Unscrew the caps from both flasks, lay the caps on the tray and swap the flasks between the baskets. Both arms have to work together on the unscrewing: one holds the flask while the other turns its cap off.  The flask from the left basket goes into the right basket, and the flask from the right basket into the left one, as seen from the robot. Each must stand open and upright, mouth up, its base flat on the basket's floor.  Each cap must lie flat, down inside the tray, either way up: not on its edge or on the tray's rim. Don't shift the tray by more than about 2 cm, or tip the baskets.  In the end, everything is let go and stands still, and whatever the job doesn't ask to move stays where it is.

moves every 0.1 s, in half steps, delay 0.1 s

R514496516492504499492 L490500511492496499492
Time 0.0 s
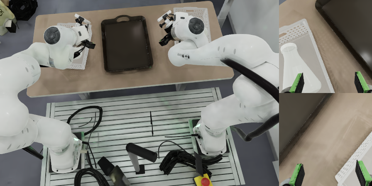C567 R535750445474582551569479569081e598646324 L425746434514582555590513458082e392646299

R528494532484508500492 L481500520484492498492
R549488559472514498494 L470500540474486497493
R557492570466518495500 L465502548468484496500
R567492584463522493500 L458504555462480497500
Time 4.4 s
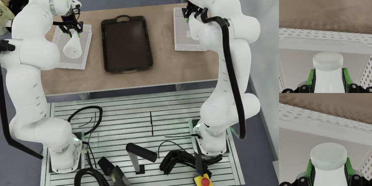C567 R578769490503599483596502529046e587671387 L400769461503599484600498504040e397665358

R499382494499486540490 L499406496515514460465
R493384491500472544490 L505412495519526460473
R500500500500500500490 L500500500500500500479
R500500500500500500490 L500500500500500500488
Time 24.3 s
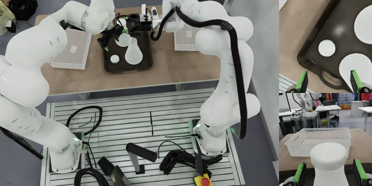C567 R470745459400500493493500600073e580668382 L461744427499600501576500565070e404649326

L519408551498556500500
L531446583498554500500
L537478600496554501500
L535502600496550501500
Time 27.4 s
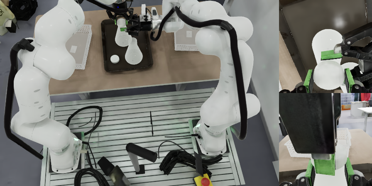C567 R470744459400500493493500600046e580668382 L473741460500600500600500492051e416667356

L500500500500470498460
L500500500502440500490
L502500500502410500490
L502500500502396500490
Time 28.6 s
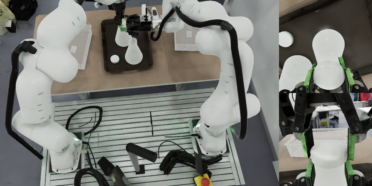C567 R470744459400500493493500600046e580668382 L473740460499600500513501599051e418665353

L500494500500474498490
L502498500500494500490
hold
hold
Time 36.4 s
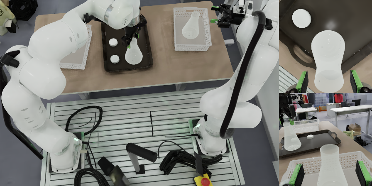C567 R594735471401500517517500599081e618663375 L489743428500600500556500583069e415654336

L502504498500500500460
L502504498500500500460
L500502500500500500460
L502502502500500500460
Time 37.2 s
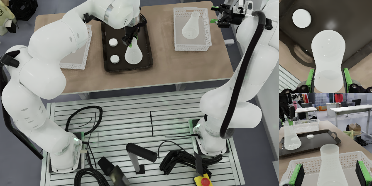C567 R594735471401500516516500599081e618663375 L489741428500600500557500582046e414654335

L447420507
L418434513
L401448513
L389464515
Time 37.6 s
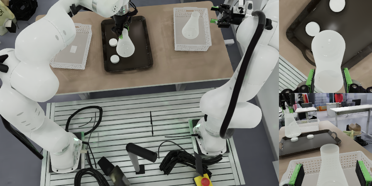C567 R594735471401500516516500599081e618663375 L475726431499600501557500582046e409651331

L389470515
L389478515
L389482515
L385486517
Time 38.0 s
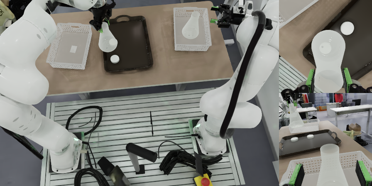C567 R594735471401500516516500599081e618663375 L451720435499600500557500582046e402648326

L385490517
L387494517
L387498517
L387506517
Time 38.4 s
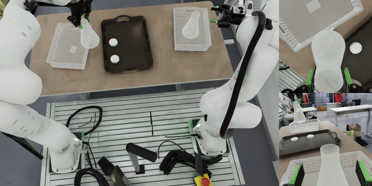C567 R594735471401500516516500599081e618663375 L426718439499600500556500583046e397647323

L385514517
L397538518
L407560518
L444584513
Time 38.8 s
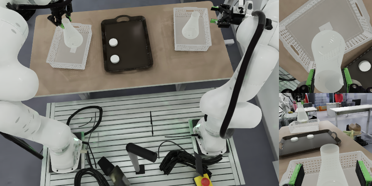C567 R594735471401500516516500599081e618663375 L402723442499600500556500583046e394647323

L473588508
L496570503
L496554503
L496532503
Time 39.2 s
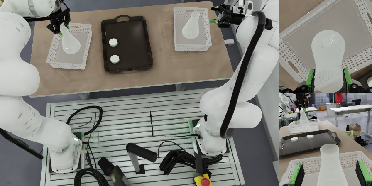C567 R594735471401500516516500599081e618663375 L396739443499600500557501582046e394648326

L498524502
L500512502
L502504502
hold
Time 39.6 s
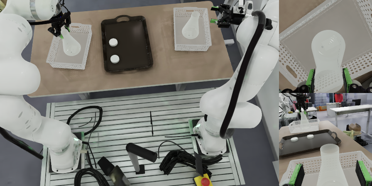C567 R594735471401500516516500599081e618663375 L395743443499600500557501582046e394648327

hold
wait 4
L500504500
L500508500
L500508500500500500536
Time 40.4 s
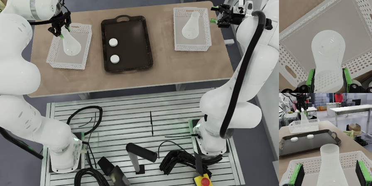C567 R594735471401500516516500599081e618663375 L395744444500600500557500582046e394648327

L500506500500500500536
L498502500500500500536
L498502500500500500530
L500480498500500500522
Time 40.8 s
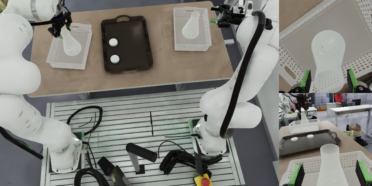C567 R594735471401500516516500599081e618663375 L395745444499600500557500582064e394648327

L500460498500500500513
L501432496500500500505
L499424496
L498438498
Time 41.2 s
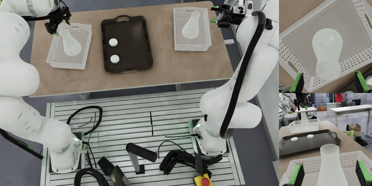C567 R594735471401500516516500599081e618663375 L395735444500600501557499582082e393648326

L498456498
L498484498
L498496498
L498502498
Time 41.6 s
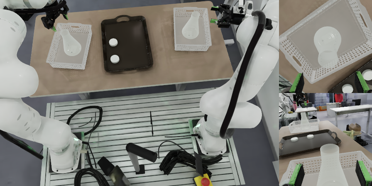C567 R594735471401500516516500599081e618663375 L395727444500600501557500582082e393648324

hold
hold
hold
hold
hold
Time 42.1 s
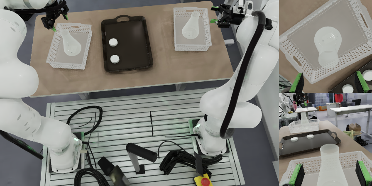C567 R594735471401500516516500599081e618663375 L395727444500600500557500582082e393648324

hold
hold
hold
hold
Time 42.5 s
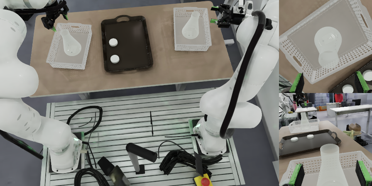C567 R594735471401500516516500599081e618663375 L395727444500600500557500582082e393648324

hold
hold
hold
hold
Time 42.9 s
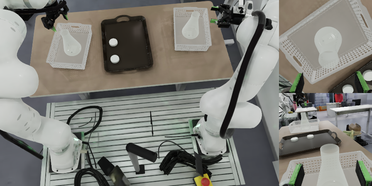C567 R594735471401500516516500599081e618663375 L395727444499600500557500582082e393648324

done
